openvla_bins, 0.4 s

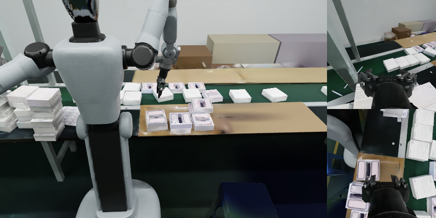R -34 -91 1334, -23 82 53, -17 -57 81, 57. L -776 -218 1271, 29 5 96, 93 21 -29, 102. Camera 842, 0 -83 -56

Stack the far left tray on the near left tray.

done
